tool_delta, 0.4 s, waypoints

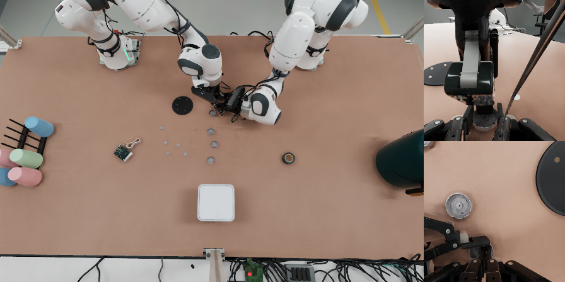R -5 1038 605, 1 100 1, -87 0 50, 5. L 2 1047 602, -81 35 47, 50 0 87, 36. Camera 1061, -1 94 33, 100 1 0

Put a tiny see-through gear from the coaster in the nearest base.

R500498497499501500495 L500500500501501499464
